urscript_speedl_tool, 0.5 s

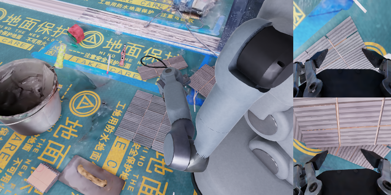R 493 1047 823, -3 100 -3, -70 0 72, 101. L 131 1022 604, 10 99 9, 57 2 -82, 101. Camera 1054, 0 83 56, 100 0 0

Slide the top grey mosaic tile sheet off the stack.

speedl(in_tool([0.000, 0.000, 0.000, 0.00, 0.00, 0.00]), a=5) # right
rq_move(0) # right
speedl(in_tool([0.054, -0.095, 0.013, 0.08, 0.02, -0.64]), a=5) # left
rq_move(0) # left
